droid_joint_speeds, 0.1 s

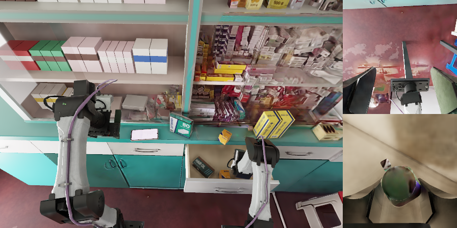R joints -6 147 50 50 45 32, 378 -422 52, 40 -76 -51, -86 -50 8, 52. L joints 12 87 110 -88 6 11, 276 314 510, 44 -2 -90, -2 -100 1, 87. Camera -100 46 1067, 67 3 -75, 4 -100 0

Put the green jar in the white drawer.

[-0.01, -0.01, 0.00, 0.01, -0.01, 0.00, 0.47, 0.00, 0.00, 0.00, 0.00, 0.00, 0.00, 0.00]
